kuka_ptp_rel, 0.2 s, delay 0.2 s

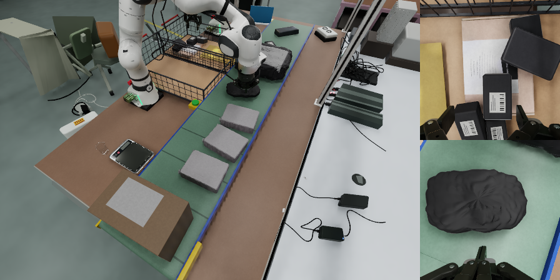R joints 41 21 -35 -105 31 120 -123, 607 -336 216, 0 31 -95, 89 43 14, 0. L joints -57 -37 -65 -163 -45 142 9, -87 173 187, 2 -13 -99, -100 -4 -1, 84. Camera 879 -1129 872, -32 51 -80, 85 52 -1

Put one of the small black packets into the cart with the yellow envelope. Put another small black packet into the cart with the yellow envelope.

L: PTP_REL {A1 4.45, A2 0.48, A3 4.03, A4 -0.66, A5 2.32, A6 -0.38, A7 3.84}
L: GRIP(89.8)
